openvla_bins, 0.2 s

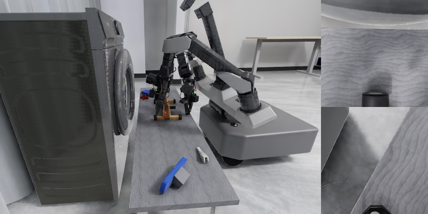R 172 25 1108, 0 93 37, -83 21 -52, 17. L -20 23 1032, -25 87 43, -5 -45 89, 51. Camera 770, -1 -93 -37

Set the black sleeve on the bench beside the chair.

128 132 131 128 128 128 0 128 128 128 128 128 128 147
